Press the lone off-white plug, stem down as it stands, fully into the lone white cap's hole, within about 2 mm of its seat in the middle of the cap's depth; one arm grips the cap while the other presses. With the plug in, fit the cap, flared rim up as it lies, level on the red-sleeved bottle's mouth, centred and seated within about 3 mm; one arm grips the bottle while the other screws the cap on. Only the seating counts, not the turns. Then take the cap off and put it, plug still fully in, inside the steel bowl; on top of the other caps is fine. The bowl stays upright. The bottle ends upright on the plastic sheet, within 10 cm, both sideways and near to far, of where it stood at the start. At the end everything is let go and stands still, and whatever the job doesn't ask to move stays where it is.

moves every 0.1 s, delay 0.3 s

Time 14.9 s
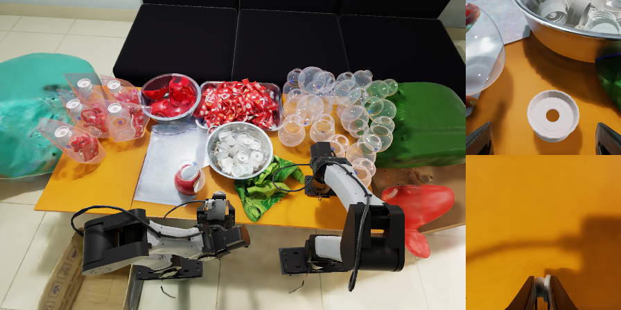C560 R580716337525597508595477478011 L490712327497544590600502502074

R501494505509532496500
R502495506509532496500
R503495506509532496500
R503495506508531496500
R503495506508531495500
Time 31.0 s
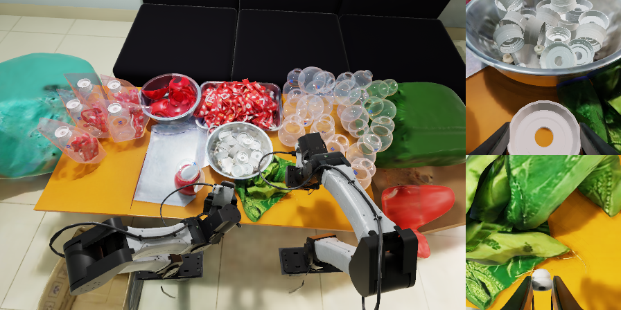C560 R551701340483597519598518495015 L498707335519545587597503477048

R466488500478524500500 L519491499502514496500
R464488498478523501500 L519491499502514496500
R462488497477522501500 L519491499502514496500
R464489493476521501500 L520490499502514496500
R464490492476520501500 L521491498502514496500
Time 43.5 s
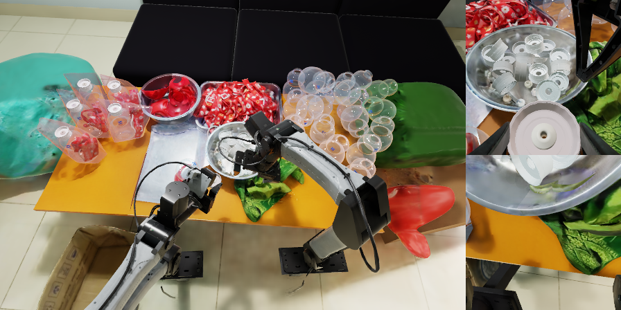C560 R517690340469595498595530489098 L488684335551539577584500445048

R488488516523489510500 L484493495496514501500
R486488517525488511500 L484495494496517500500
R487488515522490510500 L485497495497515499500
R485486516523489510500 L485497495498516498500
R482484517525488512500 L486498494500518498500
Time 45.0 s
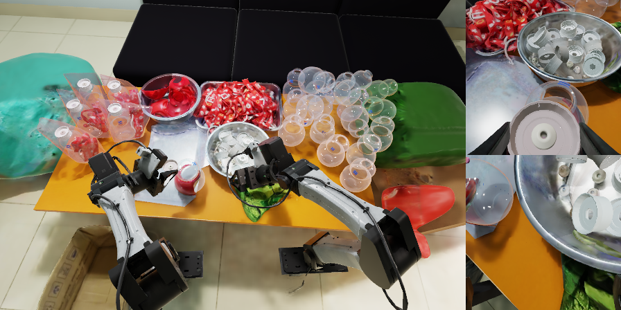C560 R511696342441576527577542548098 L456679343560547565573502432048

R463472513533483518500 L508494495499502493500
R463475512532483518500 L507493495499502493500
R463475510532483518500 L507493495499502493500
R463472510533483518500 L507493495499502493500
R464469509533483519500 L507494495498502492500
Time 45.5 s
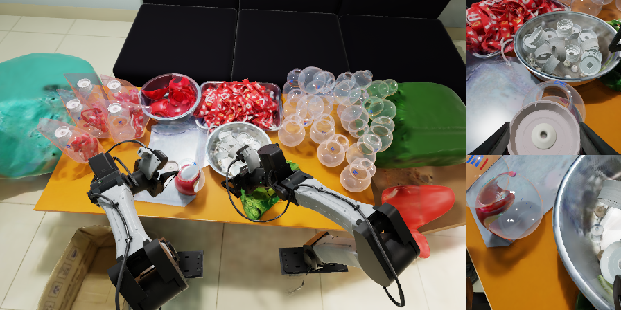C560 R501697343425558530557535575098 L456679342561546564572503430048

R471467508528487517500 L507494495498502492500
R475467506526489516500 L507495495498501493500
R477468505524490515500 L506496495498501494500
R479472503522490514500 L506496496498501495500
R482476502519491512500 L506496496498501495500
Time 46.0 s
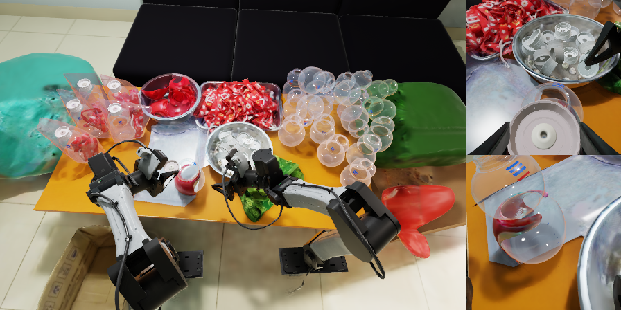C560 R492698345414542527539522590098 L457678342562545564571502430048

R487475501516494511500 L506496496498501495500
R487475501516494510500 L505496496499501495500
R487477501515494510500 L505496496499501495500
R486480501515493510500 L505497496499501496500
R487480501514494510500 L504497497499500496500
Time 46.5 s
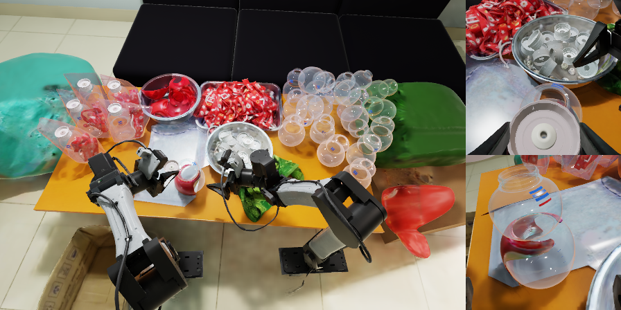C560 R487696346409533524530513595098 L457678342562545564571501430048

R489476501513496510500 L504497497499500497500
R491474501512497509500 L503497497499500497500
R493474501511498508500 L503497497499500497500
R494477502509498507500 L503498497499500497500
R494478502508499507500 L503498497499500497500
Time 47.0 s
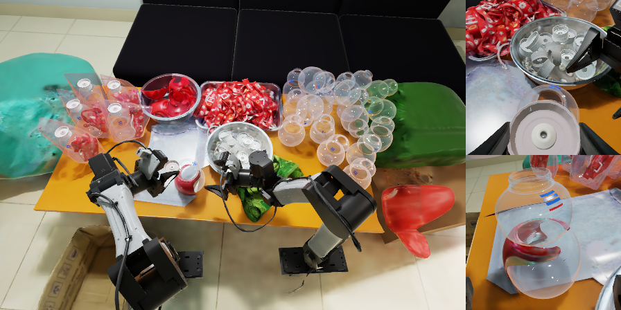C560 R484697346407529521524507597098 L457678342563544564571500430048

R494479502508499507500 L503498497499501496500
R494479502508499507500 L503498497499500497500
R494479502508499507500 L503498497499500496500
R495480502507499506500 L503498497499500497500
R495480502507499506500 L503498497499501497500
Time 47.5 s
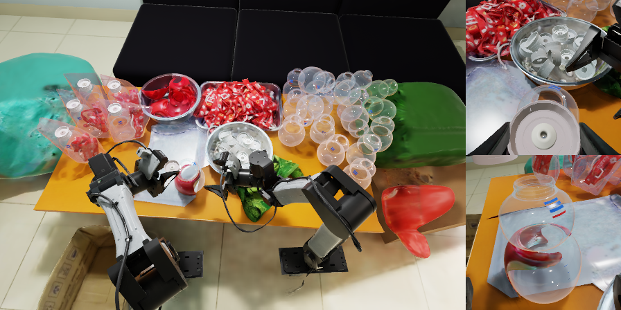C560 R484696345406527521523506597098 L457678342563544564571500430048

R495480502507499506500 L503498497499500497500
R495480502507499506500 L503498497499500497500
R495480502507499506500 L503498498499500497500
R495481502507500506500 L503498498499500497500
R495481502507500506500 L503498498499500497500
R496483502506500505500 L503498498499500497500
R497486503505500504500 L503498498499500497500
R498487503504500504500 L503498498499500497500
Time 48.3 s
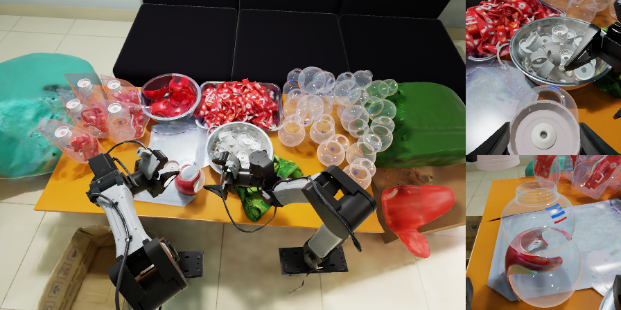C560 R483695345405525521522504597098 L457678342563544564571500430048

R498487503504500504500 L503498498
R498487503504500504500 L503499498
R498487503504501504500 L502499498
R498487503504501504500 L502500498
R498489503504501503500 L502500498
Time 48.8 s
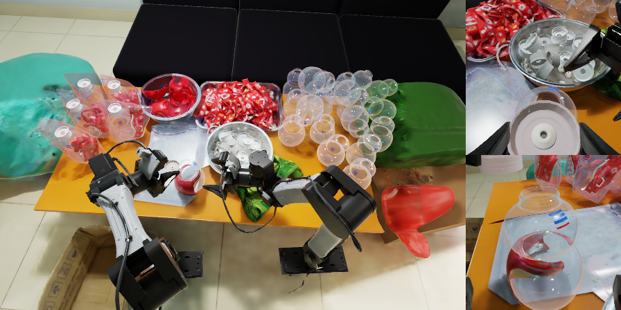C560 R483694345405524520522504598098 L458677342564543564571499430048

R498490503503501503500 L501500498
R498491503503501503500 L501500498
R498491503502501502500
R499492503502501502500
R499493503
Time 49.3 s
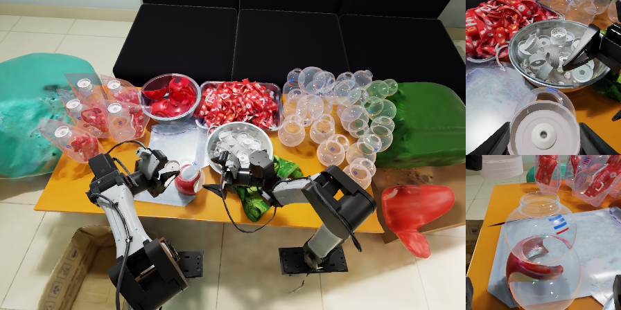C560 R483693345405523521522502598098 L458677341564543564571499430048

R499492503
R499493503
R499493503
R499493503
R484496505 L503500505
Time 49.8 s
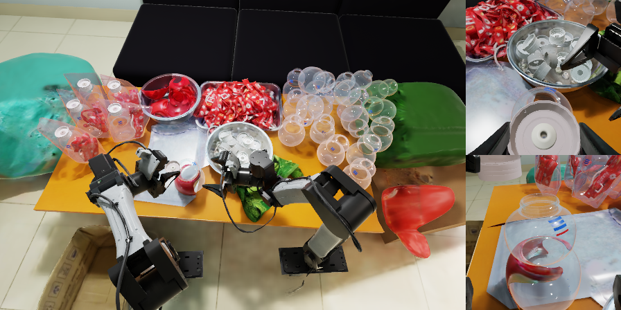C560 R483693345405522521522502598098 L458677341564543563571497430048

R471499508 L507500508
R470501508 L507500509
R473503510 L507502511
R478502510500504502500 L505505512
R478501511500503502500 L505508512
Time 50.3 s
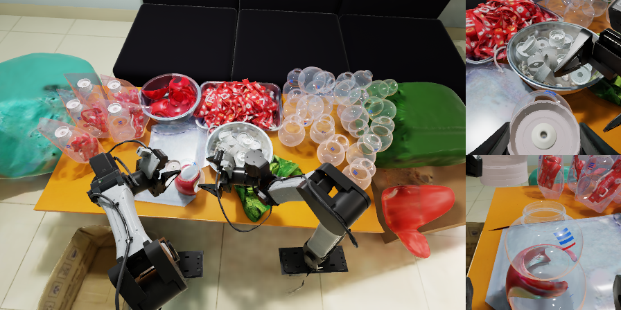C560 R477693345404522519519501598098 L459676342565542563571498429048

R484501508500503502500 L502508510498498501500
R487500508500503502500 L501508510498497502500
R489500507500503502500 L502508509498497502500
R488500507500503501500 L502508509498497502500
R489500506 L501508508498497502500
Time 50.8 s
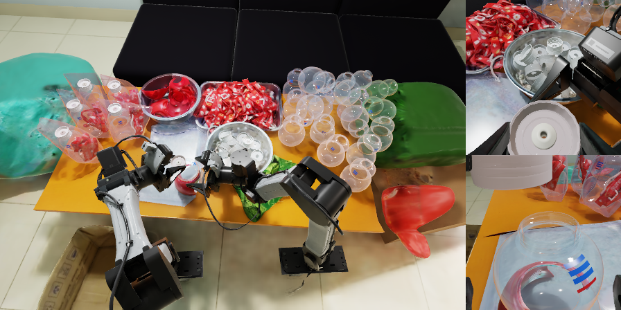C560 R469695347404522519519500598098 L462675345566541563570497428048

R490500506 L500507508499497502500
R491502505 L501508508499497502500
R494503504499502501494 L500508507499497502500
R497503504498502501494 L499508505499498503500
R498501504499502501489 L497507504500498503500
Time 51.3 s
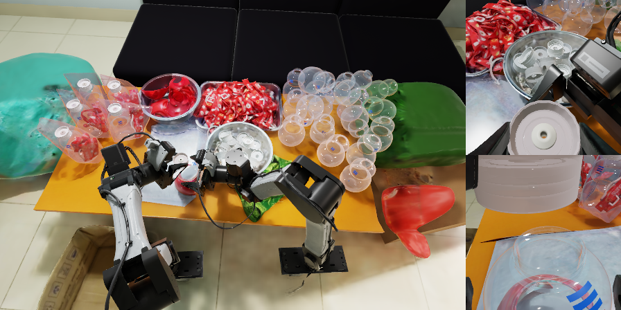C560 R465695348404521520520499598098 L464675347566541562570496428048

R499499504499502501489 L498507503500498503500
R499499504499502501489 L498507503500498503500
R499499504499502501489 L498507503500498503500
R499499504499502501489 L498507503499498502500
R499499504499502501489 L498507503499498502500
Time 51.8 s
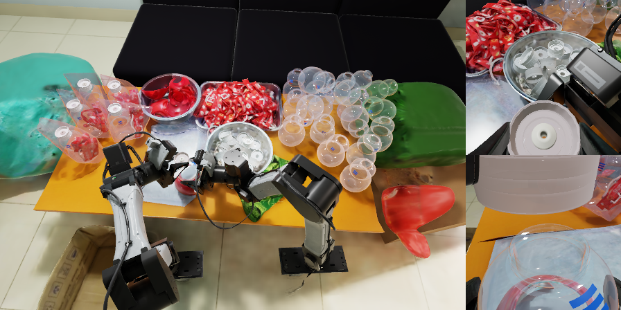C560 R464696348404521519520500598083 L465675348566542562570496429048

R499499504499502501489 L498506502
R499499504500502501494 L498506502
R499499503500502501494 L499506502
R499501502500501501494 L499506502
R499503501500501501504 L499505502
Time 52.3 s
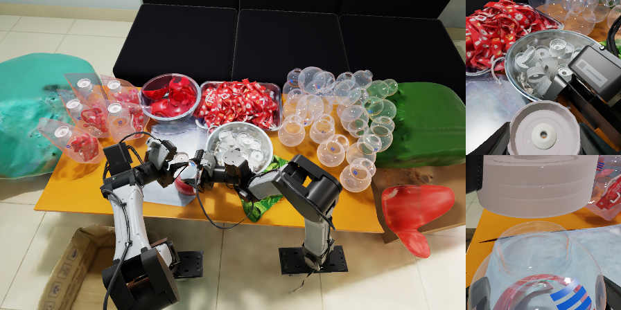C560 R464696349404521520521500598073 L464676348565542563570497429048

R499503500 L499505502
R500503500 L499505501
R500503499 L499505501
R500503499 L499505501
R500503499 L499505501
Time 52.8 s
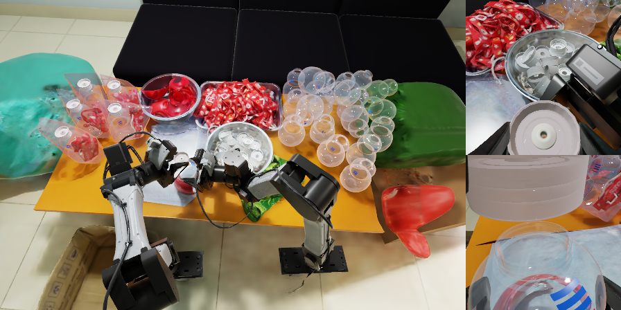C560 R464696349404520521522501598073 L464676348565542563570497429048

R500503499 L499505501
R500503499 L499504501
R500503499 L499502501
R501503499
R501503499
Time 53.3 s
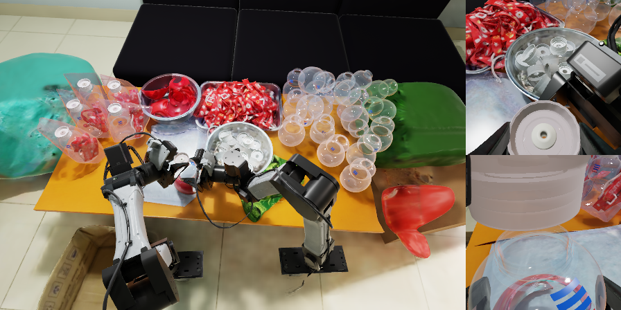C560 R464696349404520521522501598073 L464677348565543563571497429048

R501503499
R501503499
R501503499
R501503499
R501503499
R501503499
R501503499
R501503499
R501503499
R501503499
R501502499
R501503499
R501502499
R501503499
R501503499
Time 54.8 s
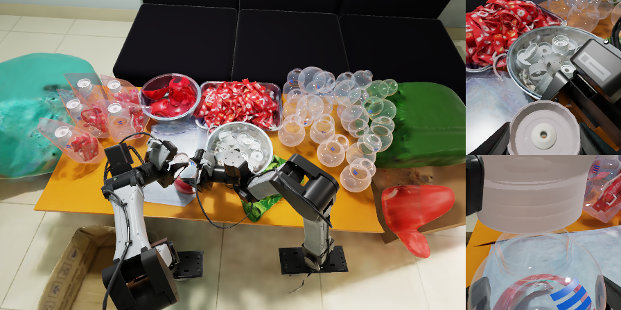C560 R464696349404519522522500598073 L464677349564543563571497430048

R501503499 L501502498505500499500
R501503499 L501505496510500498500
R501503499 L501504497511500497500
R501502499 L501499500512501497500
R500502499 L498499503508500498500
R500502500 L498501503505500499500
R500502500 L499502503501500499500
R500502499 L499504503498500499500
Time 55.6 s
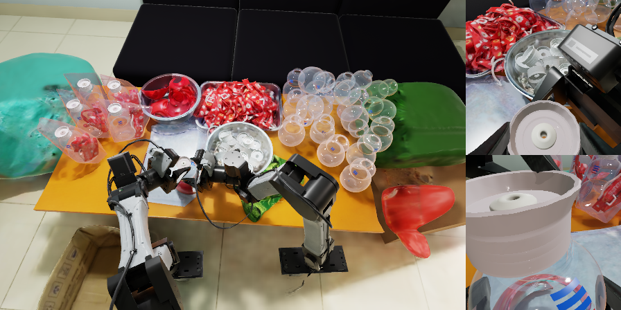C560 R464696349404519522522500598073 L465680347565536567571504430048

R500502499 L500506504495500500500
R501502500 L499509505492500500500
R501502500499502499500 L498508503490496498500
R501502500500504499500 L499507501490492496500
R501502500500509499500 L499502500493486497500
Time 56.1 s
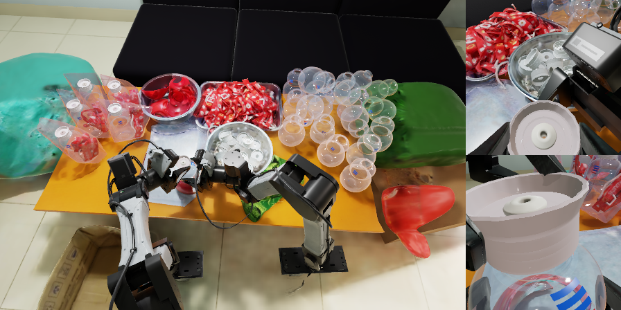C560 R464696349404519522522500597073 L465681348564535568571504430048

R501502500499512498500 L499502500495481498500
R501502501499510498500 L498506500494484498500
R501503501498507498500 L498510500493489496500
R501503501497504498500 L498513500492494495500
R501503501497503498500 L499515498492497496500
